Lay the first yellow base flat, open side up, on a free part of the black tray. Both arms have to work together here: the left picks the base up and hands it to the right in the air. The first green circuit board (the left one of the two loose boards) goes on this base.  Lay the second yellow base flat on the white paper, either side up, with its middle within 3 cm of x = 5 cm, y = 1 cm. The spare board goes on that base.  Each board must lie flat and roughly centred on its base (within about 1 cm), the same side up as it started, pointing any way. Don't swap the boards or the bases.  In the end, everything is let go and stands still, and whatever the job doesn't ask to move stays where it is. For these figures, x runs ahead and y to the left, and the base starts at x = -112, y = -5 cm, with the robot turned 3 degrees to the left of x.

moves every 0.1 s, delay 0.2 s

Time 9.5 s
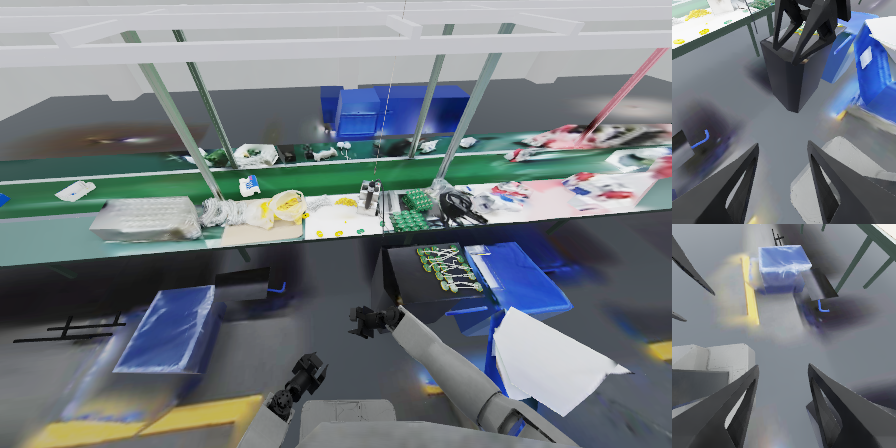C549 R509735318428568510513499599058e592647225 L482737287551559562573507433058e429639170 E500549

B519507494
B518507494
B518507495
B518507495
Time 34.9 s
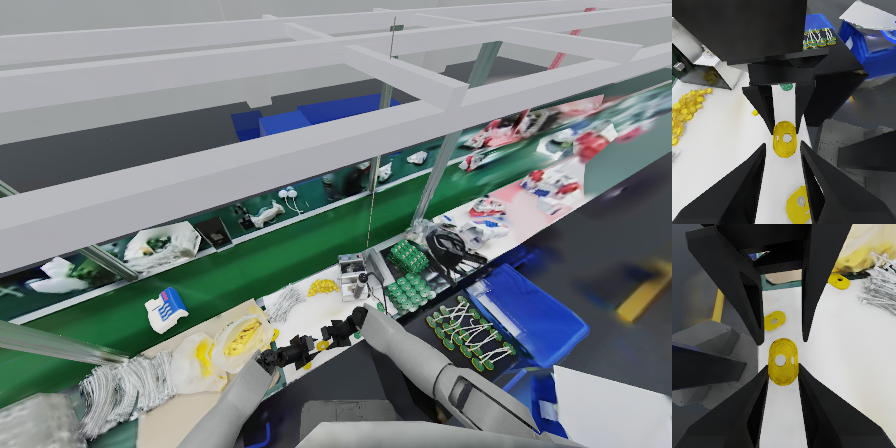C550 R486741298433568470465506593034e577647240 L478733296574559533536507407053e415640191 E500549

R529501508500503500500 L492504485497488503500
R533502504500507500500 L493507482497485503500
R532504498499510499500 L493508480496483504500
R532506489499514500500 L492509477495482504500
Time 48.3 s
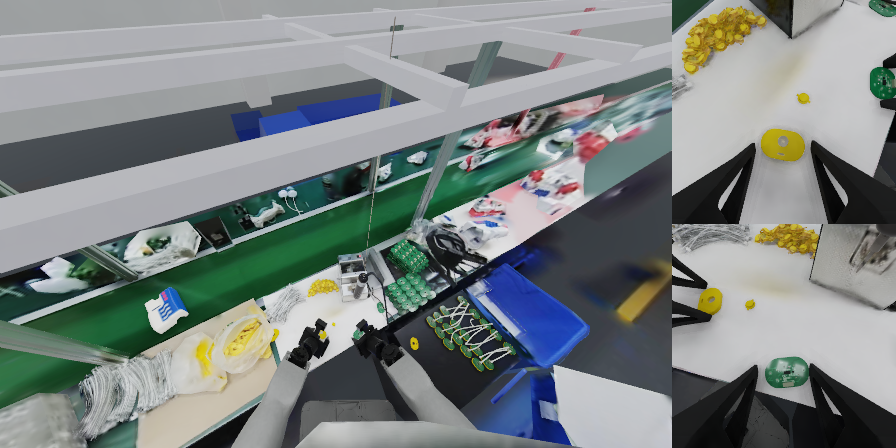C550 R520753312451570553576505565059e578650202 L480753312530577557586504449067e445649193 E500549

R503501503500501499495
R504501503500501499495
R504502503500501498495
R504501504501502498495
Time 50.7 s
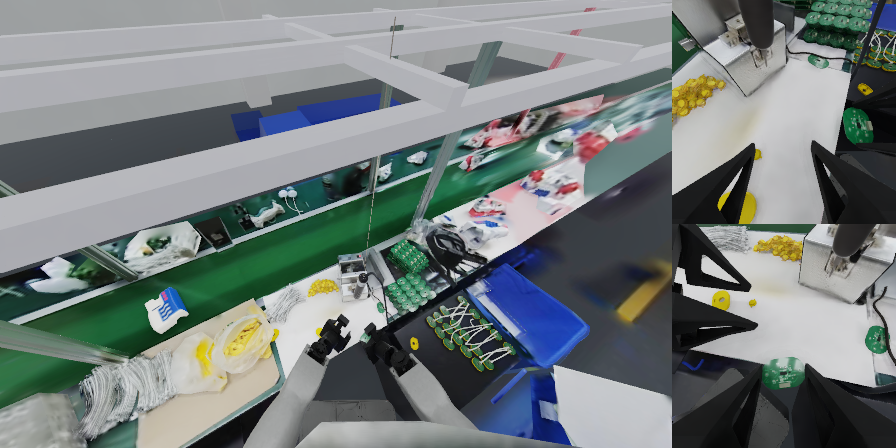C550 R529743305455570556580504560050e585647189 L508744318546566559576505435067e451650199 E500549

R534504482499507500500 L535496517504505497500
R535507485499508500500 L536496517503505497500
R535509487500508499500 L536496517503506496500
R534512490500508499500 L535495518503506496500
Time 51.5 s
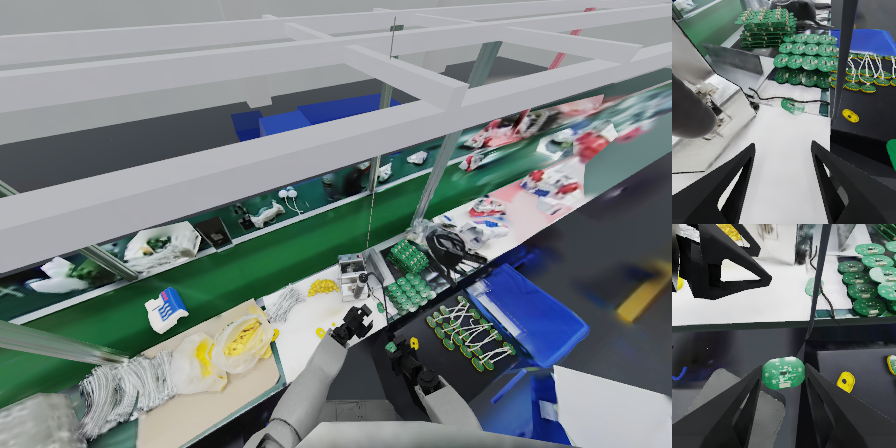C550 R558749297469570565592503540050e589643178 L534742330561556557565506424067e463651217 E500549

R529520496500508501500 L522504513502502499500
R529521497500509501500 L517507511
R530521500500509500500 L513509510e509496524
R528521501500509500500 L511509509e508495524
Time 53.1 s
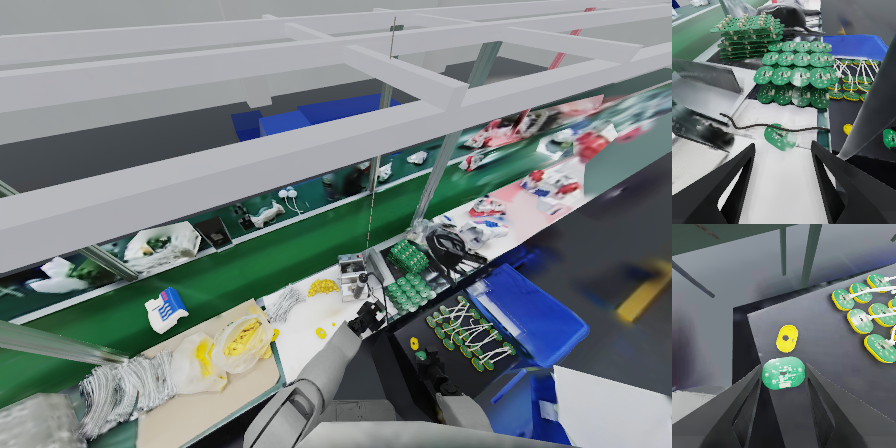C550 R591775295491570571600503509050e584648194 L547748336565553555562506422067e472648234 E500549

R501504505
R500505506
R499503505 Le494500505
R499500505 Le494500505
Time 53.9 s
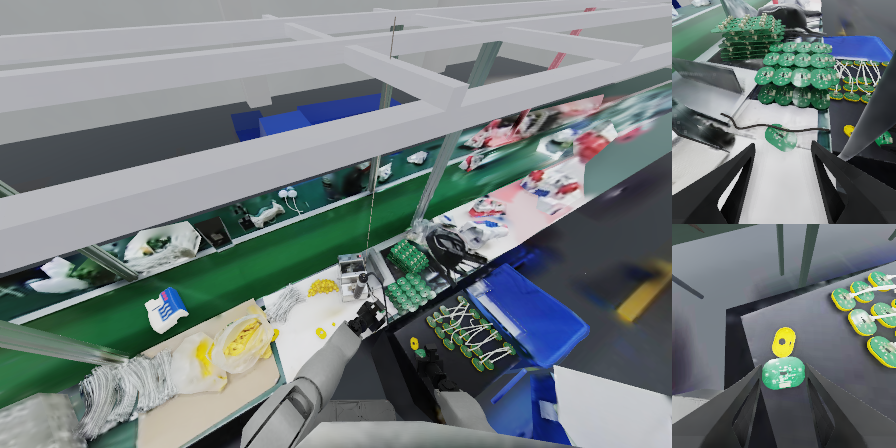C550 R593777298492570571600502508050e583649199 L547748336564553555562506422067e470648235 E500549

hold
R499501505 L501503502499500500505
R498502509 L503505504499500500505
R497504520501501501500 L506507508
R496505528 L511505511
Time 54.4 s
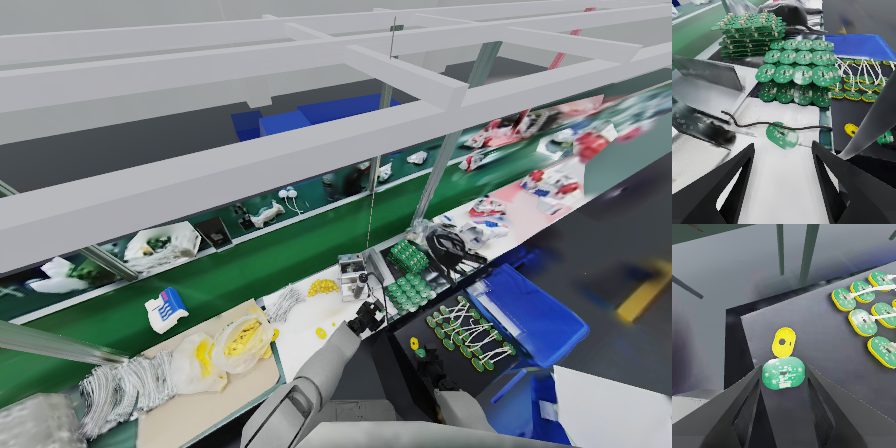C550 R593778298493571570600503508050e583649202 L545750336563555555563505422071e472647237 E500549

R496505527 L513502510
R496505524 L511500509
R498508515 L507502504
R499511508 L503503501
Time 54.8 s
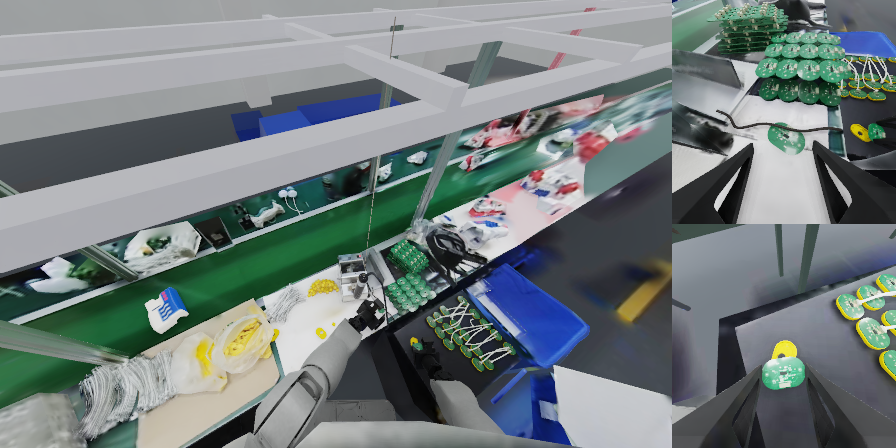C550 R592780307493569572600503507050e581650212 L548752340564554555562505422071e477644243 E500549

R498509506 L502502501500501499495
R498508503 L501503500500501499495e502496510
R498504503 L500503500500500500495
R498502501 L499502502500500501495
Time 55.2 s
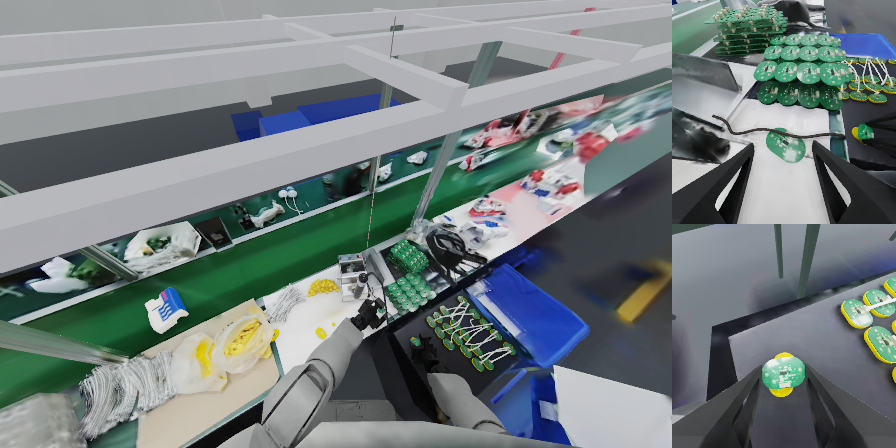C550 R592783310493569572600503507050e579650221 L550753340566552555562504422066e480643246 E500549

R499500501500500501519 L498502502499499501495
R499500501500500501519 L499502500499499501495
R500500501500500500511 L499503499499499501495
L499502500500499501495
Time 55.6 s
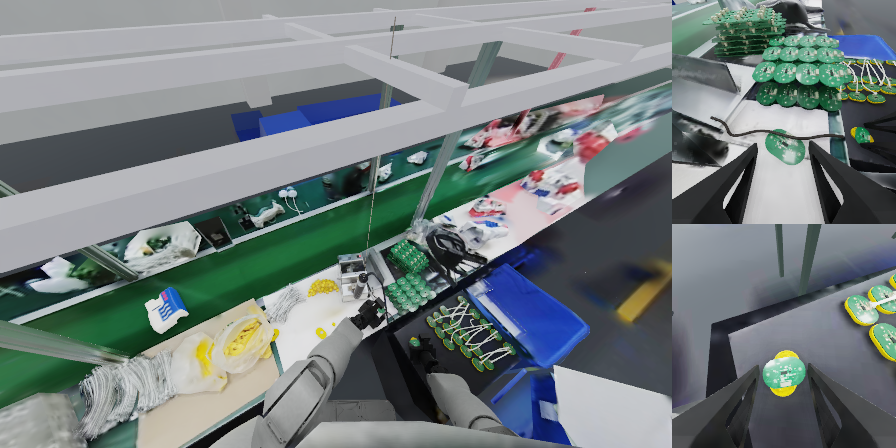C550 R591784309492570571600504507067e578650223 L550753340566553554561505421060e480642248 E500549

L499502500500499501495
L498502500500499501495
L499502499500500500495
L500502500500500500495
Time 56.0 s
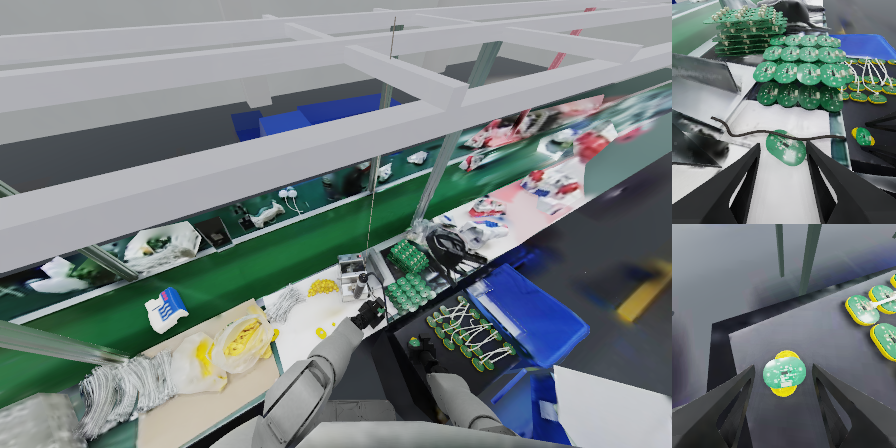C550 R591784309492570571600504507068e578650223 L550753340565553555562505422053e480642248 E500549

L500502499499500500495
L499502499499500501495
L498502499499499501495
L500502499500499501495
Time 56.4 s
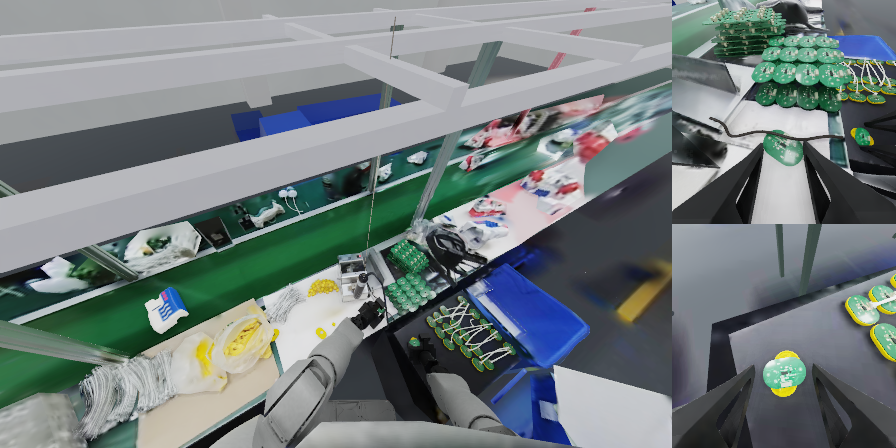C550 R591784309492570571600504507068e578650223 L550753340566553554561505421045e480642248 E500549

L499502499500500500495
L501500499500501500495
L500501499499500500508
R500497498 L501502498
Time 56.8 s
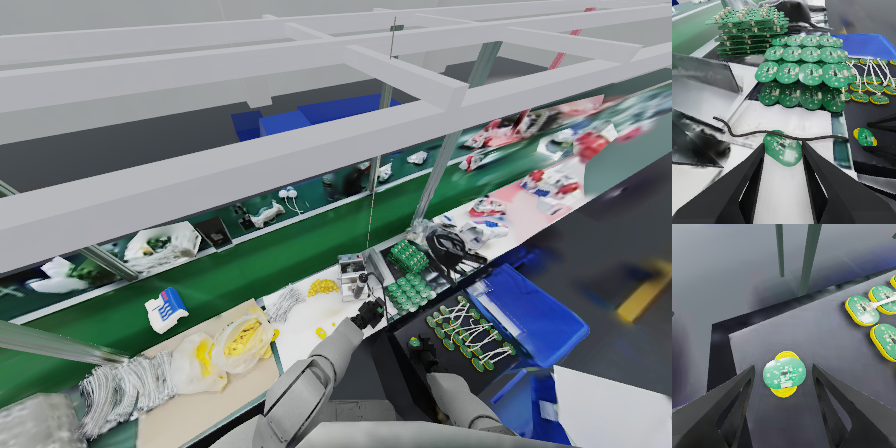C550 R591784310492570571600504507068e578650222 L550753341565552555562505422044e480642248 E500549

R500495496 L501502498
R501489489
R504486480 L499502498
R506482471 L499502498
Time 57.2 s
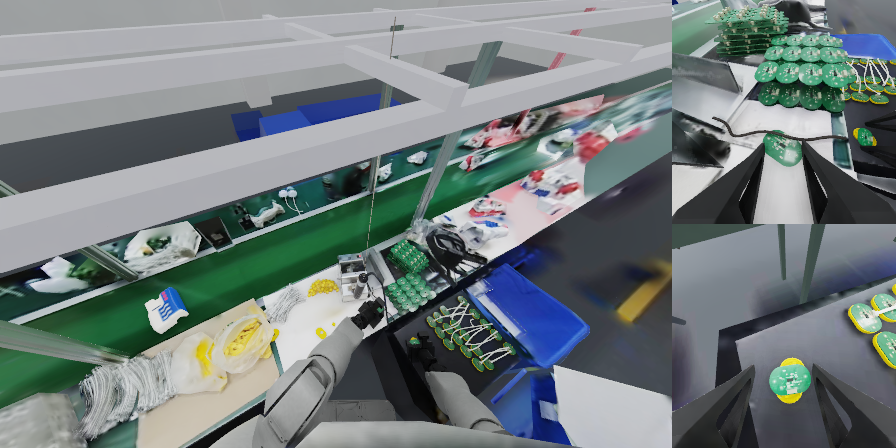C550 R588781311491569572600505508068e579650216 L550753341565553555562505422044e480642248 E500549

R510480469 L500501498
R509480470 L501501498
R506481476 L500502498
R504486482 L500502498
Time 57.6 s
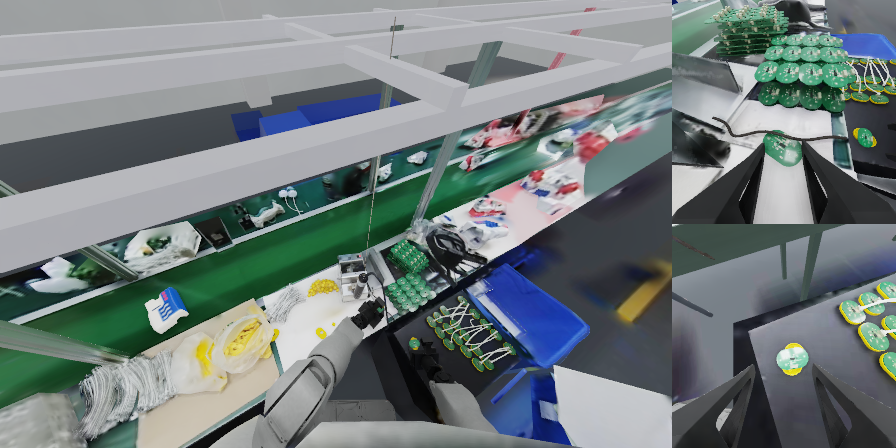C550 R589773301491570571600505508068e582649198 L550753341565553555562505422044e480642248 E500549

R505488487 L500500499499500501500
R505489490 L499501498498500502500
R506491491 L499502497498500503500e488503499
R505495493 L499502497e490502501
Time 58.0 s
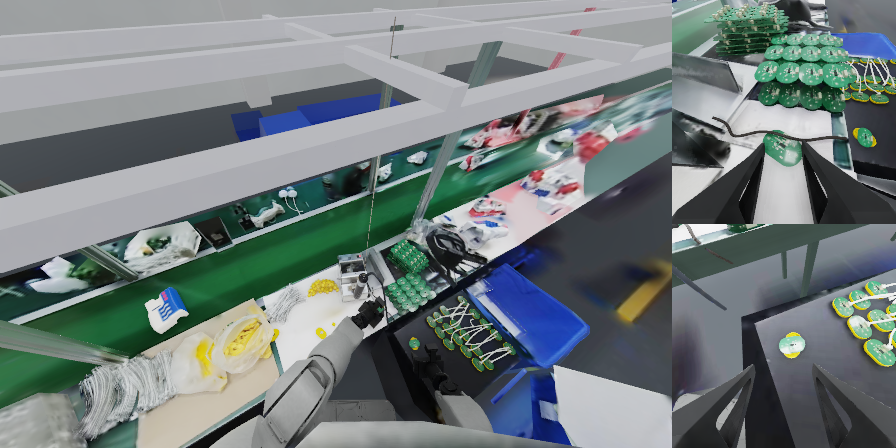C550 R589767296491569572600505508068e584647187 L550753341564555554563505422044e479642247 E500549

R504497492 L495501499
R504496493 L493501498
R504497496 L491502496
R505499497 L492503494
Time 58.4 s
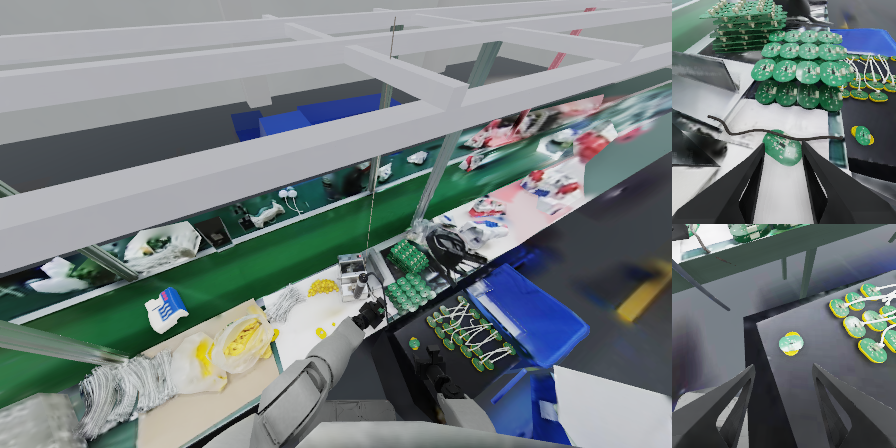C550 R589765294491569571600505508068e585646185 L549753341563556554562505422044e476643247 E500549

R505500499 L494504493
R505500499 L495502494
R504500499 L497502496
R504500499 L498502497
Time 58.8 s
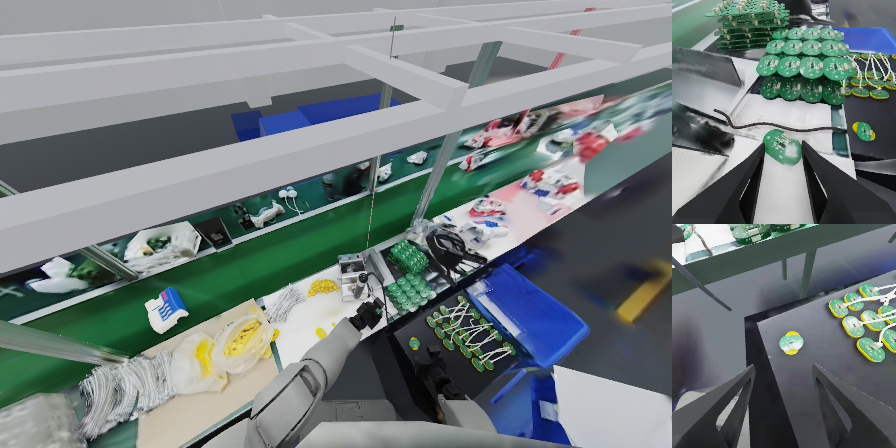C550 R589765294491569571600505508068e585646184 L547753339563556554562505422044e473644245 E500549

R504500499 L499501498
R503500499
R502500499 L500502498
L500502498
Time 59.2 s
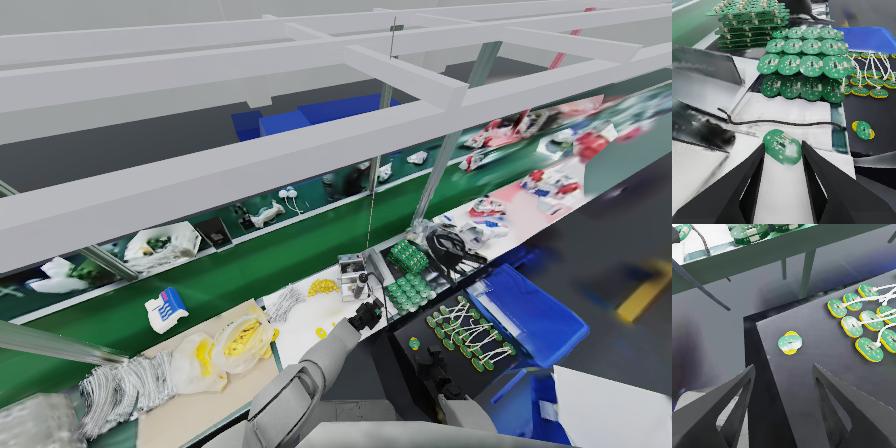C550 R590765294491570571600505508068e585646184 L546753339563556554562506422044e472645244 E500549

hold
hold
hold
hold
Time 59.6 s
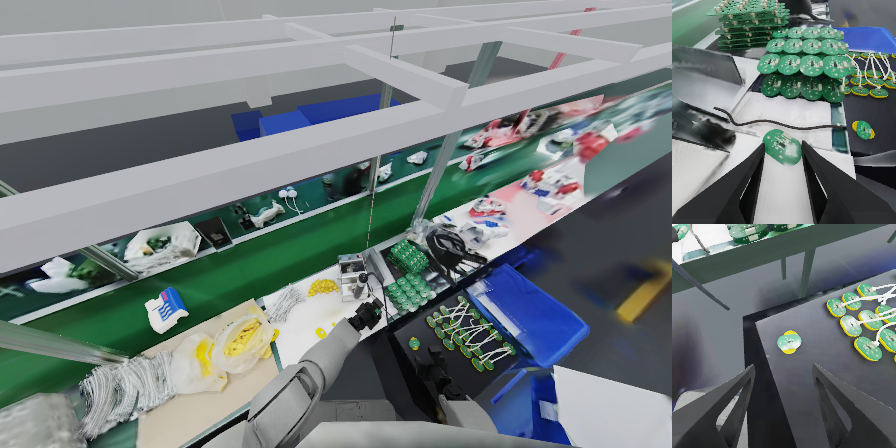C550 R590765294491570571600505508068e585645183 L546753339563556554562506422044e472645244 E500549

hold
hold
hold
hold
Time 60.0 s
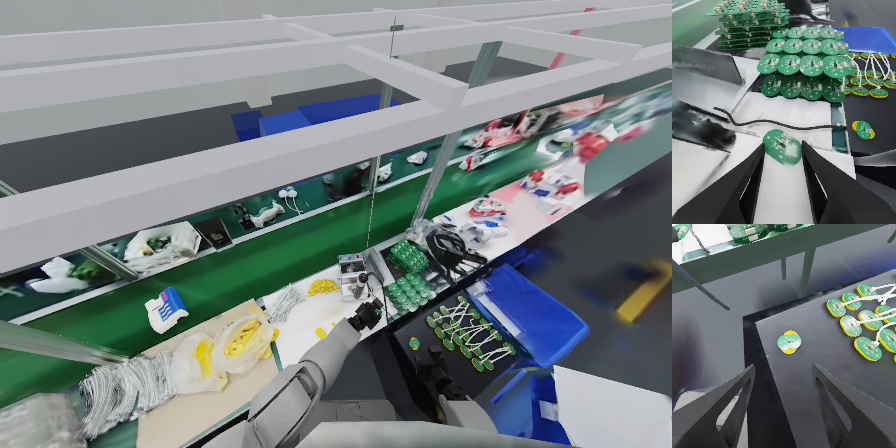C550 R590765294491570571600505508068e585645183 L546753339563556554562506422044e472645244 E500549

hold
hold
hold
hold
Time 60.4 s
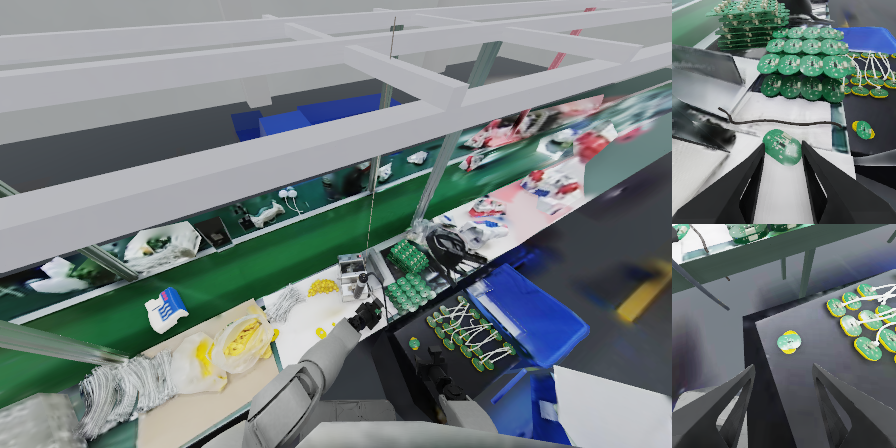C550 R590765294491570571600505508068e585645183 L546753339563556554562506422044e472645244 E500549

hold
hold
hold
hold
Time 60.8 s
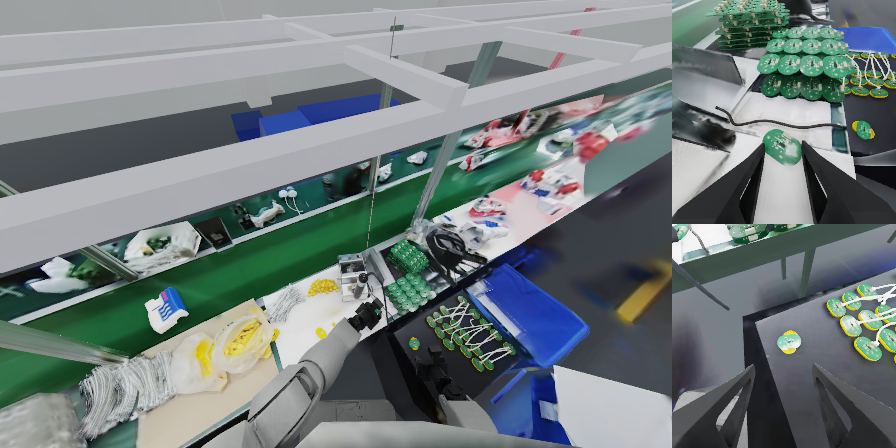C550 R590765294491570571600505508068e585645183 L546753339563556554562506422044e472645244 E500549

hold
hold
hold
hold
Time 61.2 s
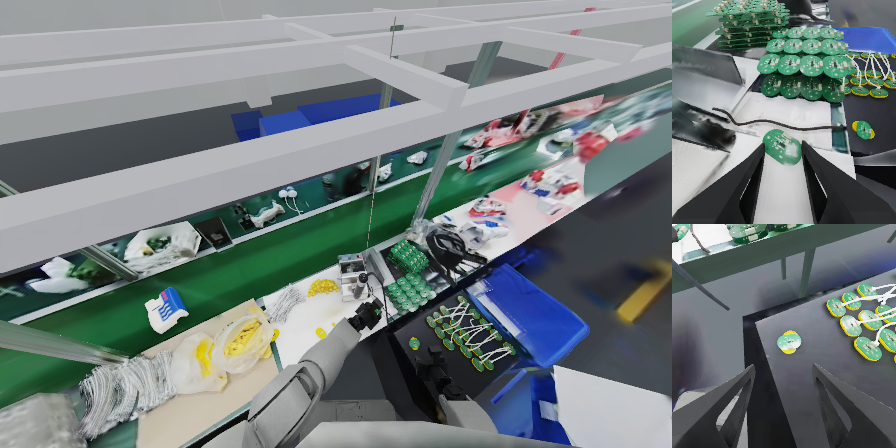C550 R590765294491570571600505508068e585645183 L546753339563556554562506422044e472645244 E500549

hold
hold
hold
hold
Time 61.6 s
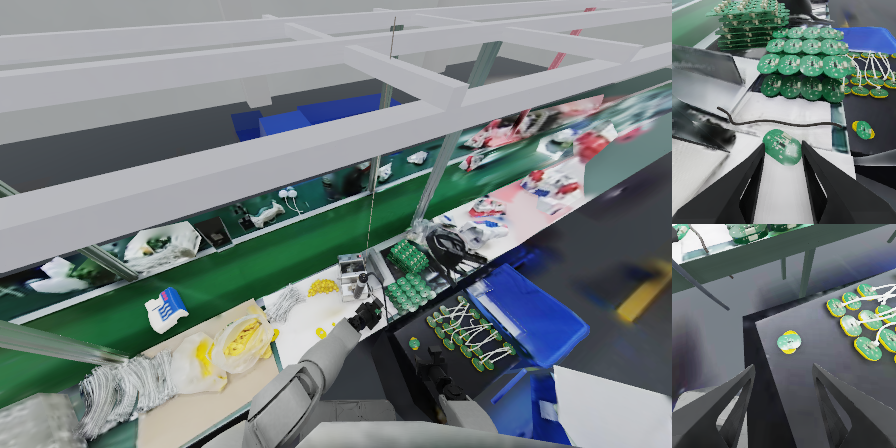C550 R590765294491570571600505508068e585645183 L546753339563556554562506422044e472645244 E500549

hold
hold
hold
hold
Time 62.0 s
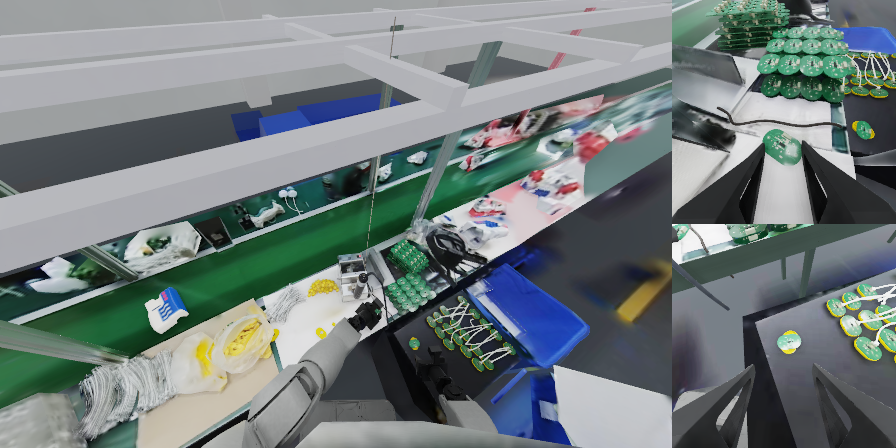C550 R590765294491570571600505508068e585645183 L546753339563556554562506422044e472645244 E500549

hold
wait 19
L498497498
L496493496
L489486491
